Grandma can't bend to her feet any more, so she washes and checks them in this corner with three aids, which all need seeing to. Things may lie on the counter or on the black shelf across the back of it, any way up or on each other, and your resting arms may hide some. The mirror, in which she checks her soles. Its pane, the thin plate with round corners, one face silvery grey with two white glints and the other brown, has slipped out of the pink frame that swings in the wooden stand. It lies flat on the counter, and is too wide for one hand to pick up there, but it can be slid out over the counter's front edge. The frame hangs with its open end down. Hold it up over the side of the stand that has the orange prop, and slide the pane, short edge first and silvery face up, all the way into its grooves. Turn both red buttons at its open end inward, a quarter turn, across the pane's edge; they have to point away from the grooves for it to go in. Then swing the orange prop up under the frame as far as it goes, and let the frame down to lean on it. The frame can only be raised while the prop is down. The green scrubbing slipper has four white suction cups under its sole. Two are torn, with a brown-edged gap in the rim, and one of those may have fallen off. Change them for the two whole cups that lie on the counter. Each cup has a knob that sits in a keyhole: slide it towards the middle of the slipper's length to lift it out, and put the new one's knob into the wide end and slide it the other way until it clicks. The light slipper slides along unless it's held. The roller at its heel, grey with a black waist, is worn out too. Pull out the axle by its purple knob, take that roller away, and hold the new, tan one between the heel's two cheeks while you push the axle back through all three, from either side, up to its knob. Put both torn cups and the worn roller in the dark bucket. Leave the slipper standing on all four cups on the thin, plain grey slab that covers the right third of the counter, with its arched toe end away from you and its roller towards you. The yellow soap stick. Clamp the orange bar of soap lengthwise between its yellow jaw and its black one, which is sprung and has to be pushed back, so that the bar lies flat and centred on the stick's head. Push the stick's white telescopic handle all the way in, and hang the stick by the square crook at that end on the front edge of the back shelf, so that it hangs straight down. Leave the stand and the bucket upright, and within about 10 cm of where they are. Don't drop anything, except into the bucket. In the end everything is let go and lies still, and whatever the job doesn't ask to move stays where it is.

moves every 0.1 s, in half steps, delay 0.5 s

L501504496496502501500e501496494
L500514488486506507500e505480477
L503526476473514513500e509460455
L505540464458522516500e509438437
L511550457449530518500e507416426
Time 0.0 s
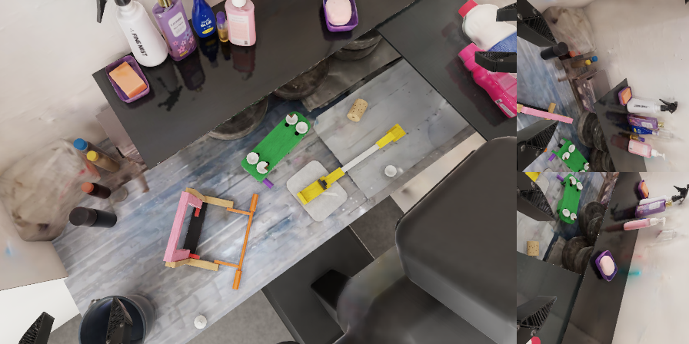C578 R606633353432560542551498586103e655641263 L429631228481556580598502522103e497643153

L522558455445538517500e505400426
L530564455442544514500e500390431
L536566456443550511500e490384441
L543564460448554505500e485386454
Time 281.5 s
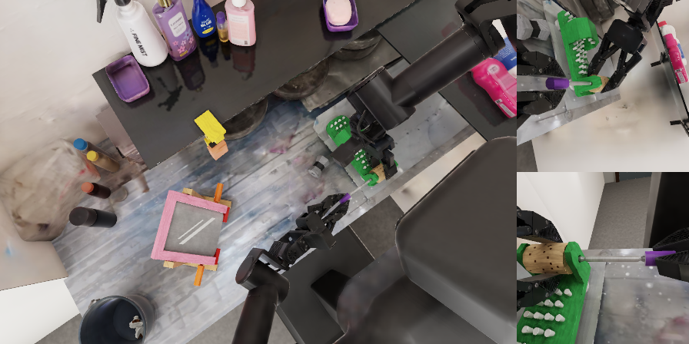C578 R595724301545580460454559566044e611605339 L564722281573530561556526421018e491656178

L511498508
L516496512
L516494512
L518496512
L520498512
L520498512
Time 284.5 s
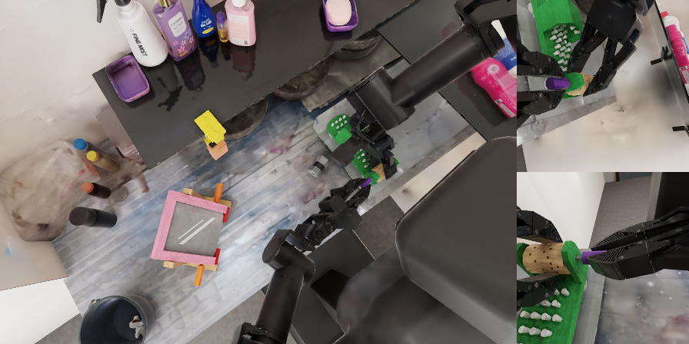C578 R595724301545580460454559566044e611605339 L580722293573530561556526421018e502660188

R496500497 L509492504
R496500497 L509492504
R496500497 L511490506
R496500497 L511490506
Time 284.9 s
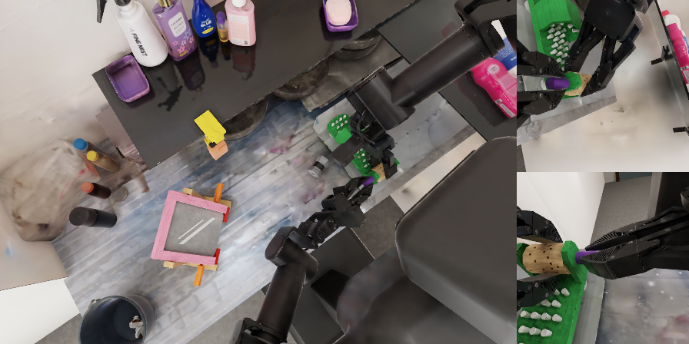C578 R596724301545580460454559566044e611605339 L582722294573531561556526421018e502660190

R496500497 L513490507
R497500495 L513488507
R497500495 L500500500500500500490
R495500495
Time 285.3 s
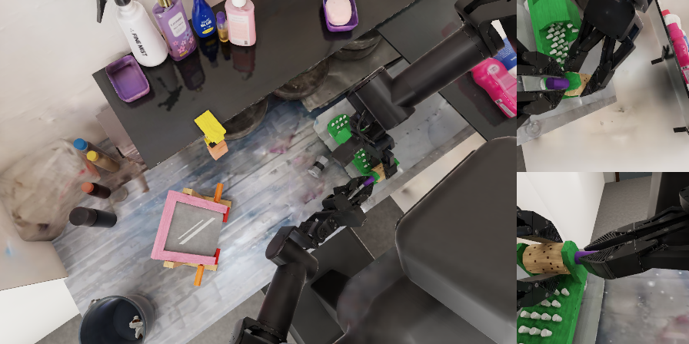C578 R596724301545580460454559566044e611605339 L583722295573531561556526421018e502661190

R495500495
R495500495
R495500495500500502516 L502498500500500500522
R495500495500500502516 L502498500500500500522
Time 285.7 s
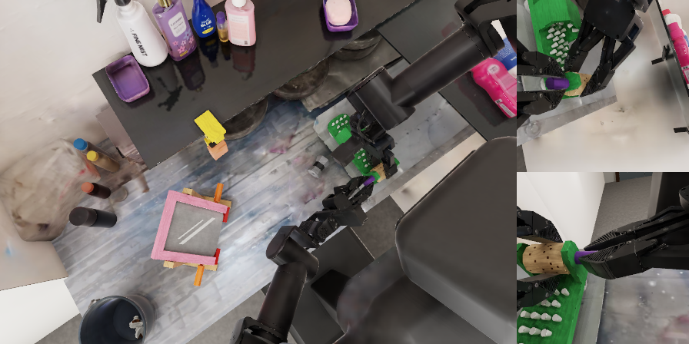C578 R596724301545580460454559567044e611605339 L583722295573531561556526421018e502661190

R497500495500500502515 L502498500500500500519
R502500502500500500507 L500500500500500500508
hold
R504498503
R504500503
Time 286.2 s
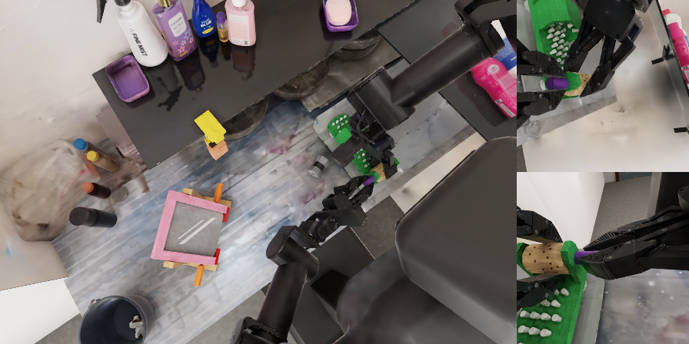C578 R595724301545580460454559566048e611605339 L583722295573531561556526421025e502661190

R503500505
R500492508 L491498492
R495484513 L483494484
R490478516 L476494479
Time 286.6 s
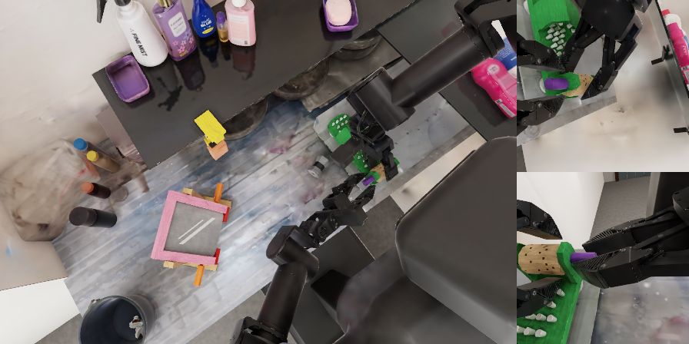C578 R595724300544580460453559566059e611605339 L583722295573531561556526421038e502660190

R490478516 L476494479
R493482513 L481496484
R488468518 L476474479500500500528
R483452523 L467452473500500500528
R486454519502502498540 L476466479500500500522
R495464513502502500540 L490492488498500502508
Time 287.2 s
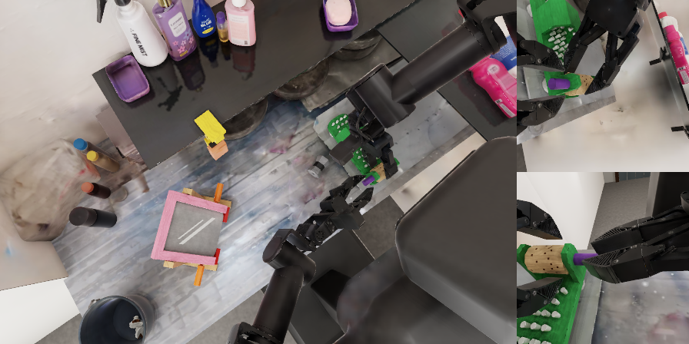C578 R593721302544580460453559566059e611603339 L580720293573531561556526421038e500660187

R501468506502500500536 L499502496
R501470506502500498518
R501470504500500498507
R503470507 L498504498
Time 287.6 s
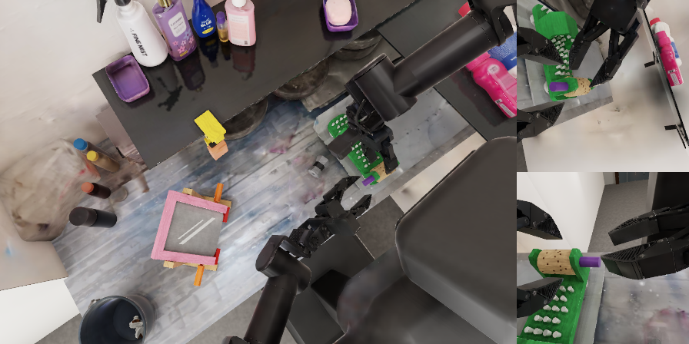C578 R590714304544580459453559566063e611599340 L575714289573530562556526421061e496657181

R505468507 L498502498
R507468508 L498502500
R505468507
R505470507
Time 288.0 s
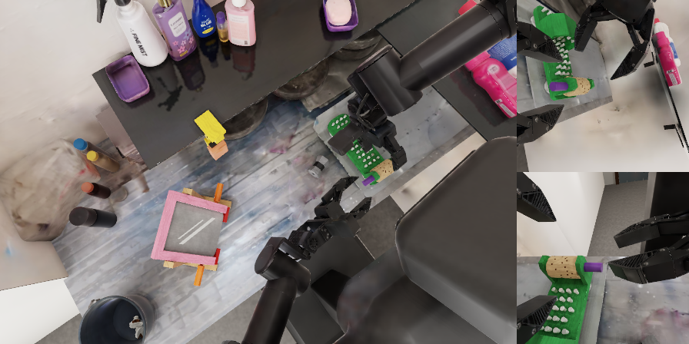C578 R590708304544580460453559566102e613595341 L575713288573531561556526421066e495657180

R507470506
R507470506
R507470506
R505474505
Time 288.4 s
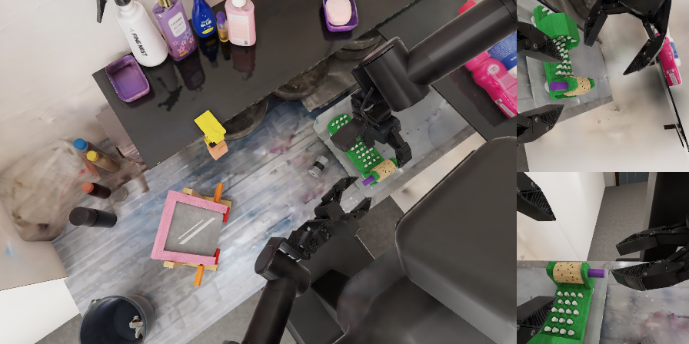C578 R590702305544580460453559565103e615591341 L575713288573531561556525421066e495657180

R505476505
R505478505
R505480505
R505480505
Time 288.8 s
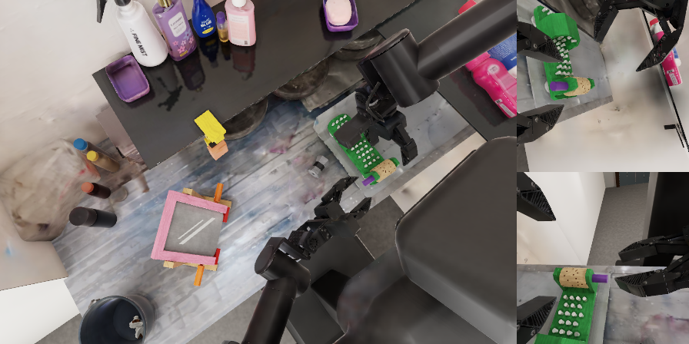C578 R590696305544580460453559565103e617587341 L575713288573531561556525421066e495657180

R505482505
R505484505
R505486505
R505488505
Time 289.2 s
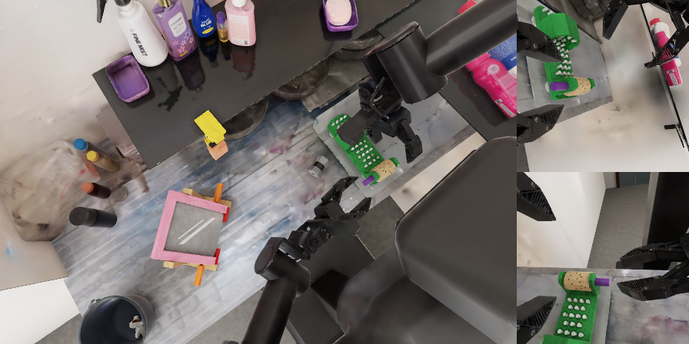C578 R591692305544580460453559565103e619584340 L575713288573531561556525421066e495657180

R503490505
R503490505
R504490503
R505490503
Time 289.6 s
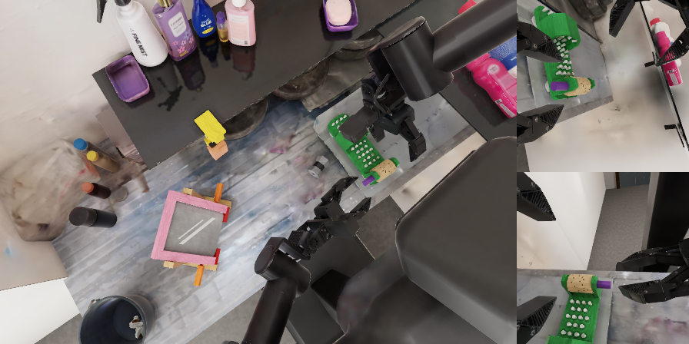C578 R591689306544580460453559565103e621582340 L575713288573531561556525421066e495657180

R505492503
R505494505
R504494503
R504494503
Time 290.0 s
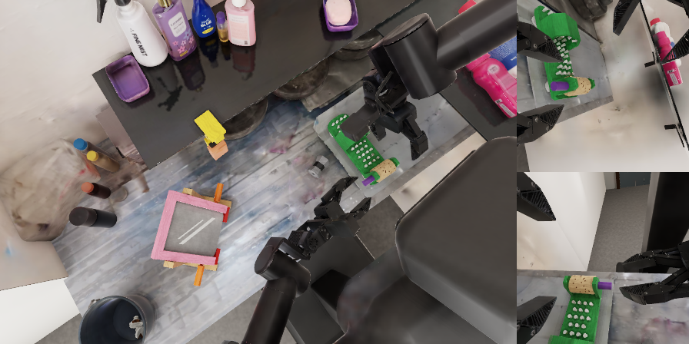C578 R591687306544580460453559565103e621581340 L575713288573531561556525421066e495657180

R504494503
R503494505
R504494503
R504494503
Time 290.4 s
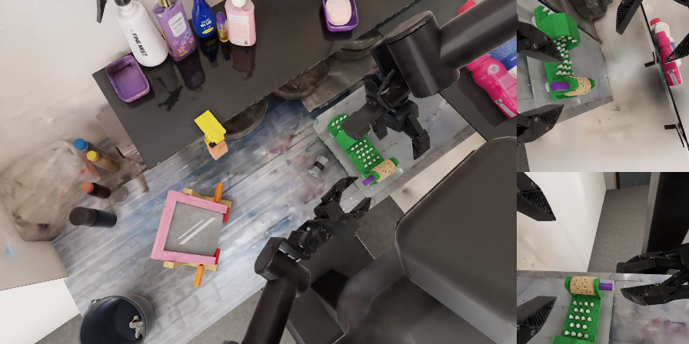C578 R591685306544580460453559565103e622580339 L575713288573531561556525421066e495657180

R504494503
R504494503
R505494503
R505494503
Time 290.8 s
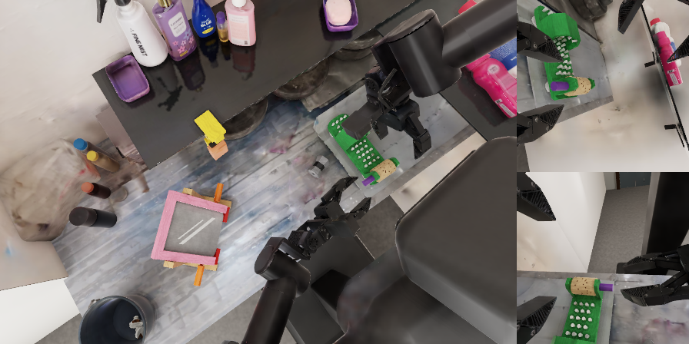C578 R591684306544580460453559565103e623580339 L575713288573531561556525421066e495657180

R504494503
R504496503
R504498503
R504500503
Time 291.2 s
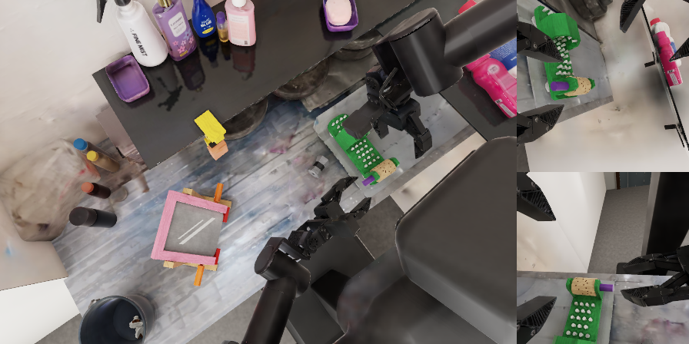C578 R591683306544580460453559565103e623579339 L575713288573531561556525421066e495657180

R504500503
R504500503
R504500503
hold
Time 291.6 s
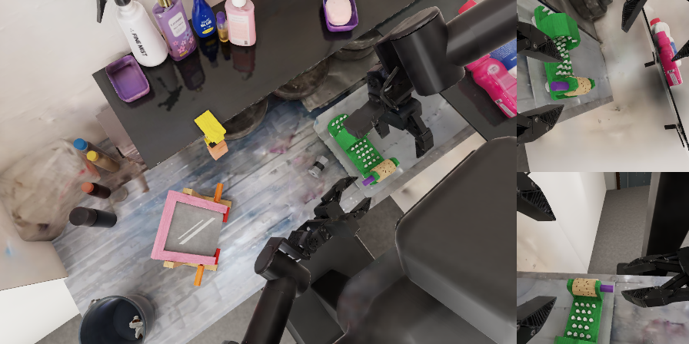C578 R592683306544580460453559565103e623579339 L575713288573531561556525421066e495657180

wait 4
L496500507500498500500e497500504
L486496528498492498500e493502513
L472492555495484495500e489504524
L459488579491478494500e482504537
L453482596487472493500e475504550
L450482602485470493500e471504559
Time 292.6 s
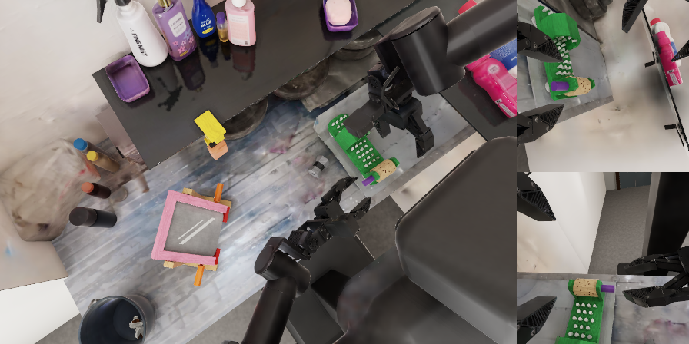C578 R592683306544580460453559566103e624579339 L575713288573531561556526421066e494657180

L453488596483474494500e467500569
L456498585478476497500e464496574
L463504570473478501500e461490578
L474510548471484504500e461486580
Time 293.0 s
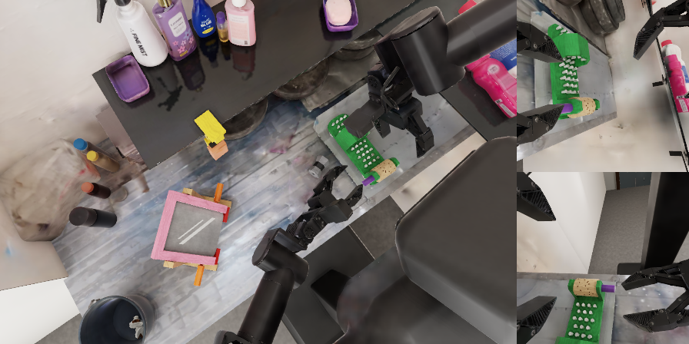C578 R592683307544580460453559566103e624579339 L567714300565534568567518428066e492657185

L481514525469492510500e461480580
L483518503468498516500e461474578
L485516485468502518500e464470574
L484514470471506521500e467468569
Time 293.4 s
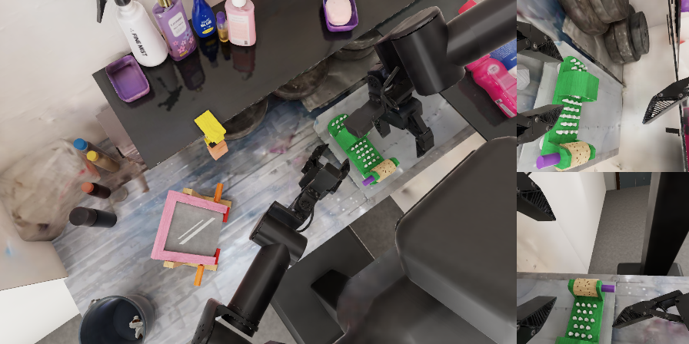C578 R592683307544580460453559566103e624579339 L557716316551545573581504442066e485657197

L479510463475510523500e471468559
L478506459479512522500e475470552
L481500463484510519500e481472543
L484500470487510516500e487480532
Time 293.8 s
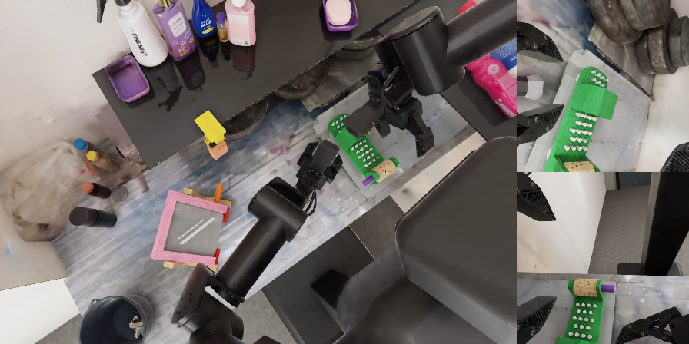C578 R592683307544580460453559566103e624579339 L552722317542567562585496448066e477653212

L493496484494508509500e494488521
L501494496e496494509
L507496497
L504498499
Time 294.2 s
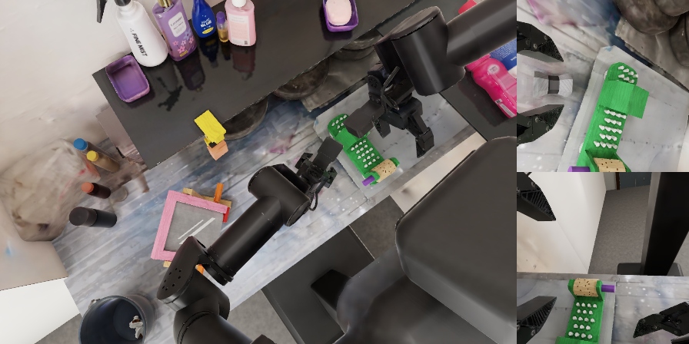C578 R592683307544580460453559566103e624579339 L547726308533583545583498444066e472647222

L504498499
L504498499
L504498499
L504498499
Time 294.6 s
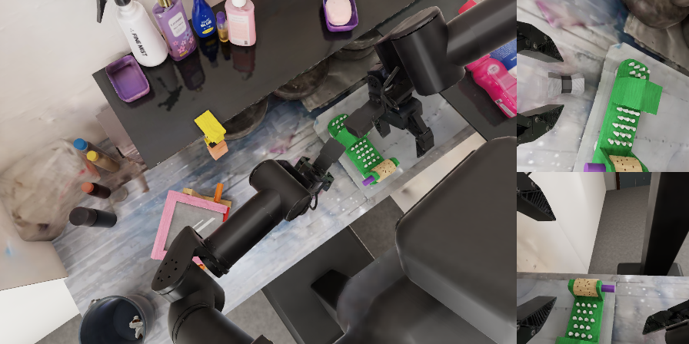C578 R592683307544580460453559566103e624579339 L545726305530587540580500440066e470645226

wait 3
L508520510498504500500e510502512
L519558524498512500500e524502532
L521568527500514502500e529502537
L510538510500508502500e516500522
L504510503
hold
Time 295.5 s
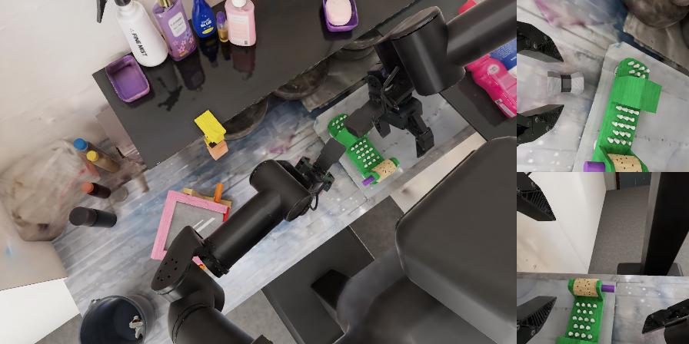C578 R592683307544580460453559566103e624579339 L545727305530587540580500440066e471645227

hold
hold
hold
hold
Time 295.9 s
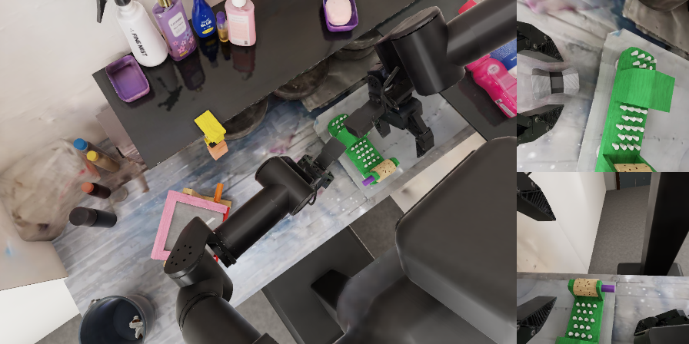C578 R592683307544580460453559566103e624579339 L548736308533587538576500435066e474645231

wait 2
L500500502500500500460
L500500502500500500460
L500498502500500500460
L500498500500500500460
L500498500500500500460
L500500500500500500460
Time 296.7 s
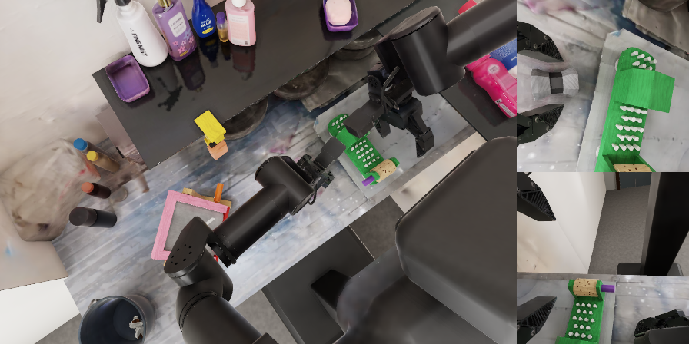C578 R592683307544580460453559566103e624579339 L548736308533587537576500435062e474645231

L500488500
L502478500
L502452502
L497434504
